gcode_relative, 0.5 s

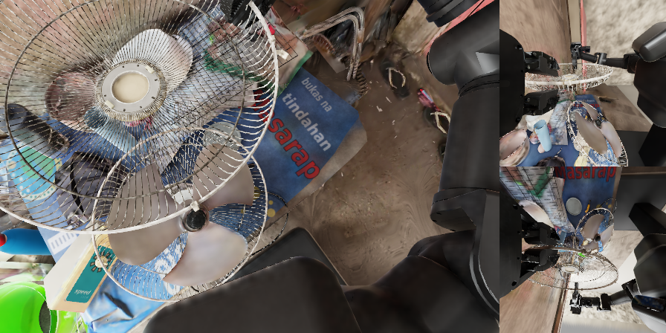R 441 -214 470, -2 76 -65, -2 65 76, 8. L 426 158 489, -3 -92 -38, 2 38 -92, 34. Camera 157 -37 793, 24 -17 -95, -57 -82 1

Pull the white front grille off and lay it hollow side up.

T1 G91 G1 X0.2 Y-0.3 Z-0.1 A-0.1 B0.0 C0.0 S0.0
T2 G91 G1 X0.6 Y-0.1 Z-0.5 A0.1 B-0.1 C-0.1 S44.6
